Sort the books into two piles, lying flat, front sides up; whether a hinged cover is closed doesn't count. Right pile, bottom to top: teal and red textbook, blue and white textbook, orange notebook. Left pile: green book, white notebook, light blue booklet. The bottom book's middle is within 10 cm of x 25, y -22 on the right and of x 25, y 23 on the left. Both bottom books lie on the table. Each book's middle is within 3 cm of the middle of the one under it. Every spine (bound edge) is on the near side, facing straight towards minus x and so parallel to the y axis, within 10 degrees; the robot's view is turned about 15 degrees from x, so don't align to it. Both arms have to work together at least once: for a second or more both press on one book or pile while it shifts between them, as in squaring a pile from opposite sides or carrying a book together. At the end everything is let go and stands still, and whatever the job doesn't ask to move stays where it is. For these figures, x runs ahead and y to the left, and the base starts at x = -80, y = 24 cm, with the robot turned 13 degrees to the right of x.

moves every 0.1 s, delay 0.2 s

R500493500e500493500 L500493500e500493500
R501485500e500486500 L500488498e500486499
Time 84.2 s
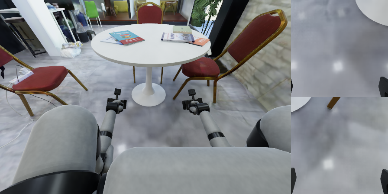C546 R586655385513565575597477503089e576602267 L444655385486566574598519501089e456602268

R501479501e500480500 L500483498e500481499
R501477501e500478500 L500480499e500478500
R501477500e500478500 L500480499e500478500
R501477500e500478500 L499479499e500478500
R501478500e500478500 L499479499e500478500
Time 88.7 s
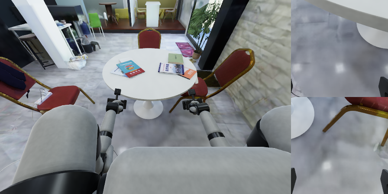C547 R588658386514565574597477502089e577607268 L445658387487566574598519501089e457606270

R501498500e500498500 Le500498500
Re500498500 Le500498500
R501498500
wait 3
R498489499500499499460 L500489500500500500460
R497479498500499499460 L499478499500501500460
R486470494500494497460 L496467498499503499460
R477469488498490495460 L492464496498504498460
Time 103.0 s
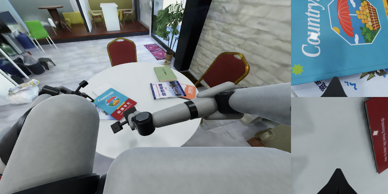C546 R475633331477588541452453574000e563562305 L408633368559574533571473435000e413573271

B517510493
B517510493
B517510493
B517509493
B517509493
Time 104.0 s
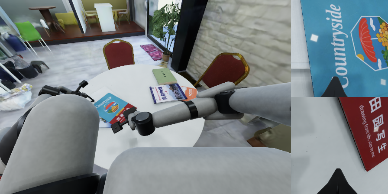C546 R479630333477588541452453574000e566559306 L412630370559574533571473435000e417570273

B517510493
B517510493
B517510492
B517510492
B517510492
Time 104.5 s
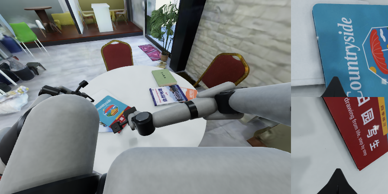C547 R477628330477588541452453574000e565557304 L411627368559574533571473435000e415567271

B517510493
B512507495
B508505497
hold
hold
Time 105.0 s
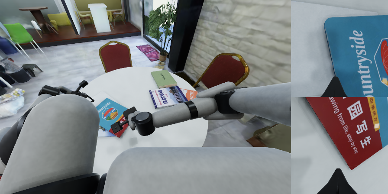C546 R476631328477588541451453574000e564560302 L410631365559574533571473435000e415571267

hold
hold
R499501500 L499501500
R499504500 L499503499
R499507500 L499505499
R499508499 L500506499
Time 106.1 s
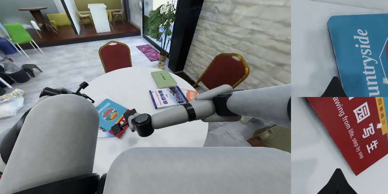C546 R479636327477589539450455574000e566563303 L411634364558574534572473436000e419572268

R498506500 L500505499
R498506500 L499505499
R497506500 L500506499500499500500
R497506499 L500505499
R497506499 L500505499
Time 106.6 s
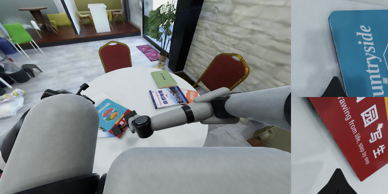C546 R479640327478589539450455574000e566565302 L411636364558574534572473436000e420572268

R498507499 L499505500
R498506500 L498506499
R498506500 L500507499
R497506501 L501508499
R497505501 L501508498
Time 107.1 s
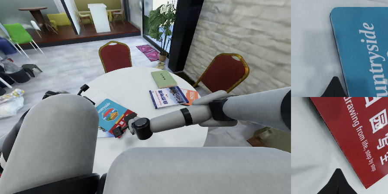C546 R478644327478589539450455574000e565567301 L411638363559573535572472436000e421573269

R497503501 L501506499
R497502501 L500505499
R497502501 L500505499
R498502501 L500505499
R498502500 L500505499
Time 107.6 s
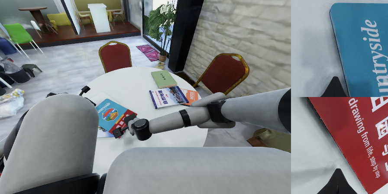C546 R478646327478589539450455574000e564568301 L412641363559573534572472436000e421574269

R498502501 L500505499
R498503500 L499505500
R499503501 L500505500
R499503500 L500503500
R500500500 L500500500
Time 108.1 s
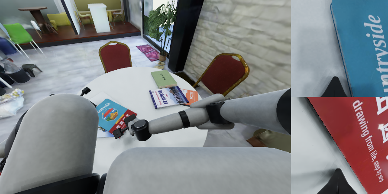C546 R478648328477589539450455574000e564570300 L412643363559573534572472437000e422575269

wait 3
R499498500 L500499499
R499495500 L500496499
R498496501 L501496499
R497499504 L503499497
R495499504 L504501495
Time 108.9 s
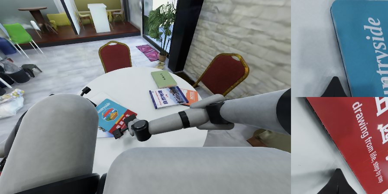C546 R477648327477589539450455574000e563570300 L412642363558573535572473436000e422575269

R494498504 L504501495
R494497503 L503500496
R493497503501499501500 L503499497499499499500
R493496503 L506499496
R491494504501499502500 L508499496499501498500
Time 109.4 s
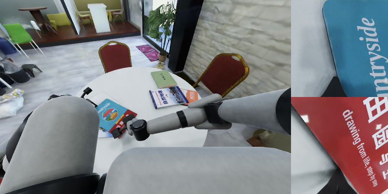C546 R475648328477589540450454573000e562570300 L414643362558574535572474436000e421576267

R489491505502499502500 L511501496499502497500
R486489506502499503500 L514502496499502496500
R485484507503499503500 L516500496499503495500
R483478508504498504500 L519500495498503494500
R484474507504498504500 L518494495498503495500
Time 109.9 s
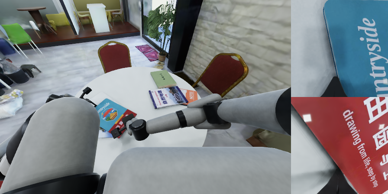C546 R475648328477589539449455573000e561569301 L414642362557574536573475437000e420575265

R487470509504499504500 L518488495498504495500
R486462509504499504500 L517483494498504495500
R487459509504499504500 L516481493497503494500
R488466511504499504500 L516489492497503494500
R489477510504500503500 L517499492497503495500
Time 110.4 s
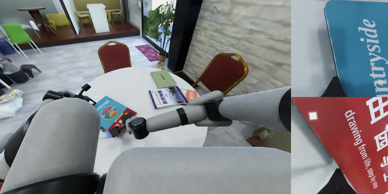C546 R474642328477589539449455573000e562567302 L414635363557574536573475436000e419574264

R490484509504500503500 L518506491497503494500
R488484509504499503500 L517506492497503494500
R487483508504499504500 L517505493498503494500
R487483508504499504500 L517505493498503495500
R487483508504499504500 L517505493498503495500
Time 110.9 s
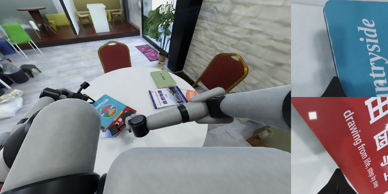C546 R475639329478589539450455574000e562565303 L414632363557574536573475437000e418572263

R487483508504499504500 L517505494498503495500
R486483508504499504500 L517504494498503494500
R487483508504499504500 L517505494498503494500
R487483508504499504500 L517505494498503494500 B503497505
R487483508504499504500 L517505494497503494500 B505492509
R487483508504499504500 L517504493497503495500 B508488512
R486483508504499504500 L517504494498504495500 B509485513
R487483508504499504500 L517504494498504495500 B510484514
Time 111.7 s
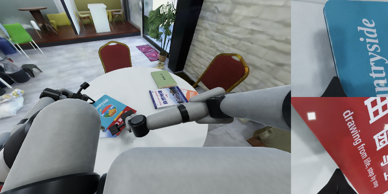C546 R475637332478589539450455574000e562562306 L414630367557574536573475436000e417570268

R487483508504499504500 L517504494498503495500 B510484514
R487483508504499504500 L517505493497503495500 B510484513
R486483508504499504500 L517504494498503495500 B510484513
R486483508504499504500 L517504494498503495500 B510484513
R487483508504499504500 L517504494498503495500 B510484514
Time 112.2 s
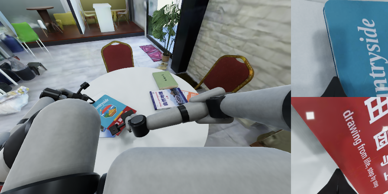C546 R475637332478589539450455574000e562563305 L414630366557574535573475436000e417570267

R486483508504499504500 L517504494498503495500 B510484514
R486483508504499504500 L517504494498503495500 B510484514
R487483508504499504500 L517504494498503494500 B510483513
R486482508504499504500 L517504494498503494500 B510483513
R486482508504499504500 L517504494498503495500 B510483513
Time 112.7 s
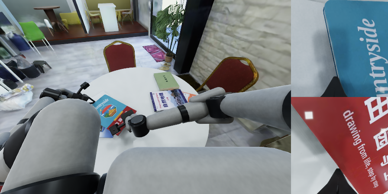C546 R474638331478589539450455574000e561563305 L413631365557574536573475437000e416571266

R487483508504499504500 L517504493498503494500 B511483514
R486483508504499504500 L517504494498503494500 B511484514
R486483508504499504500 L517504494498504495500 B510484514
R486482508504499504500 L517504494498504495500 B510484513
R486483508504499504500 L517505493497503495500 B510484513
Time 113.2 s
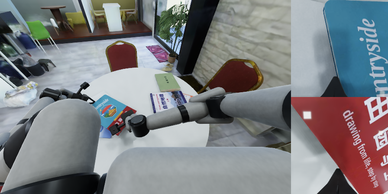C546 R475639331478589539450455574000e562565303 L414632365557574535572475436000e417572266

R487483508504499504500 L517505493497503495500 B510484513
R487483508504499504500 L517504494498504495500 B510484514
R486483508504499504500 L517504494498504495500 B510483514
R486483508504499504500 L517504494498503495500 B510483514
R487483508504499504500 L517505493497503495500 B510483514
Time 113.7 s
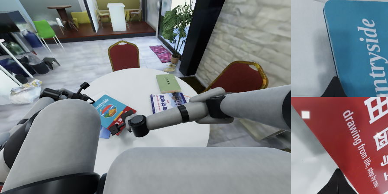C546 R477637329478589539450455574000e565562303 L417630363557574536573475437000e420570264

R487483508504499504500 L517504494498503495500 B510483513
R486483508504499504500 L517504494498504495500 B510484513
R486483508504499504500 L517504494498504495500 B510484513
R487483508504499504500 L517504494497503495500 B510484514
R487483508504499504500 L517505493497503495500 B510484514
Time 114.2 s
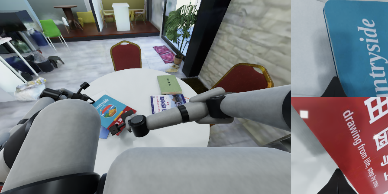C547 R474641328478589539450455574000e561566302 L413633362557574536573475437000e417574262

R486483508504499504500 L517504494498504495500 B510484514
R486482508504499504500 L517504494498504495500 B510483513
R487483508504499504500 L517505493497503495500 B510483513
R486483508504499504500 L516505493497503495500 B510483513
R487483508504499504500 L517504494498504495500 B510483513
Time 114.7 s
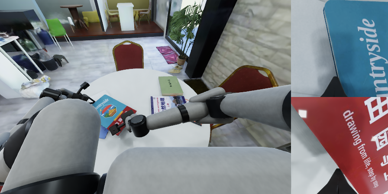C546 R479638329478589539450455574000e566563303 L418631363557574536573475437000e422571263

R487483508504499504500 L517504494498504495500 B510484514
R486483508504499504500 L517505493497503495500 B510484514
R487483508504499504500 L517505493497503495500 B510484514
R486482508504499504500 L517504494498504495500 B510484513
R486483508504499504500 L517504494498504495500 B510483513
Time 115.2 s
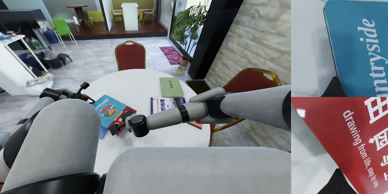C546 R475641326478589539450455574000e562567300 L414634360557574536573475436000e418574261

R487483508504499504500 L517505493497503495500 B510483513
R486482508504498504500 L516505493497503495500 B510483514
R486482508504499504500 L517504494498504495500 B510483514
R486483508504499504500 L517504494498504495500 B510484514
R486483508504499504500 L517505493497503495500 B510484513
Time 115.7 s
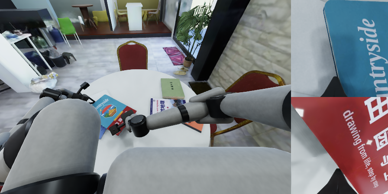C546 R478640330477589539449455573000e565565305 L417632364556574537574475437000e421573264

R487483508504499504500 L517505493497503495500 B510484513
R486483508504499504500 L517504494498504495500 B510483513
R487483508504499504500 L517505494498504495500 B510483514
R486483508504499504500 L517505493497503495500 B510483514
R486483508504499504500 L516505493497503495500 B510483514
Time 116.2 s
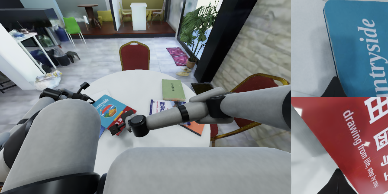C546 R475641330478589539450455574000e562566303 L415634365557574536573475436000e417574266

R486483508504499504500 L517504494498504495500 B510483513
R487483508504499504500 L517504494498504495500 B510483513
R486483508504499504500 L516505493497503495500 B510483513
R486483508504499504500 L517505493497503495500 B510484514
R487483508504499504500 L517505494498504495500 B510484514
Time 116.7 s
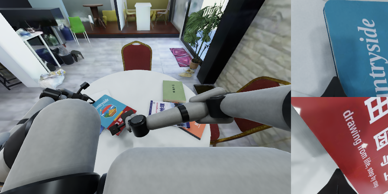C546 R472640330478589540451455575000e559565302 L412633364557574535572475435000e414573265

R487483508504499504500 L517504494498504495500 B510484514
R486483508504499504500 L517505493497503495500 B510483513
R486483508504499504500 L516505493497503495500 B510483513
R487483508504499504500 L517504494498504495500 B510483513
R486483508504499504500 L517504494498504495500 B510483514
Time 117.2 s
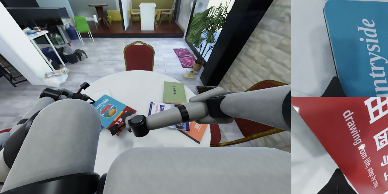C546 R471638329478589539450455574000e558563303 L410631362557574536573475437000e414571263

R486483508504499504500 L517505493497503495500 B510483514
R487483508504499504500 L517505493497503495500 B510483514
R486483508504499504500 L517504494498504495500 B510483514
R486483508504499504500 L517504494498504495500 B510483513
R486483508504499504500 L517505493498503495500 B510483513
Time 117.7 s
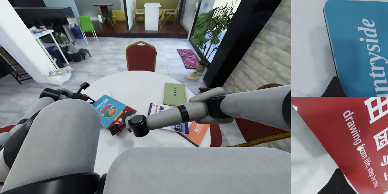C546 R478641331478589539450455574000e565567304 L417634365557574536573475436000e420574266

R487483508504499504500 L516505493497503495500 B510483513
R487483508504499504500 L517505494497503495500 B510484514
R486482508504499504500 L517504494498504495500 B510484514
R486482508504499504500 L517505493498503494500 B510484514
R487483508504499504500 L516505493497503494500 B510483514
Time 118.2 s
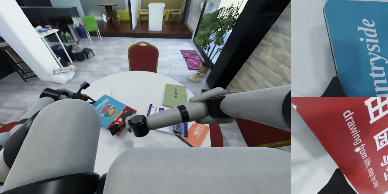C546 R477641329478589539450455574000e564567302 L416634363557574536573475436000e419574263

R486482508504499504500 L516505493497503494500 B510483514
R486482508504499504500 L517504494498503495500 B510483513
R486483508504499504500 L517504494498503495500 B510483513
R486482508504499504500 L517504494498504495500 B510483513
R486482508504498504500 L517504494498503495500 B510483514
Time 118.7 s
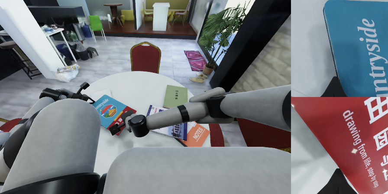C546 R476640330478589539450455574000e563565304 L415633363557574536573475437000e419573264

R486483508504499504500 L517504494498503495500 B510483514
R486482508504499504500 L517504494498504495500 B510483514
R486482508504499504500 L517504494498503495500 B510483513
R486482508504499504500 L516505493498503495500 B510483513
R486482508504499504500 L516504494498503495500 B509483513
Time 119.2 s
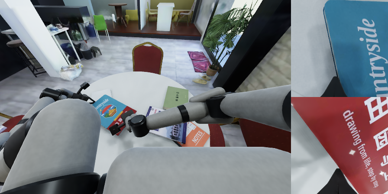C546 R475637328478589539449455574000e563562302 L414629362557574536573475437000e418570263

R486482508504499504500 L517504494498503495500 B509483514
R486482508504498504500 L517504494498503495500 B509483514
R486482509504499504500 L517504494498504495500 B510483514
R486482508504499504500 L517504494498504495500 B510483514
R486482508504499504500 L517504494498503495500 B510483513
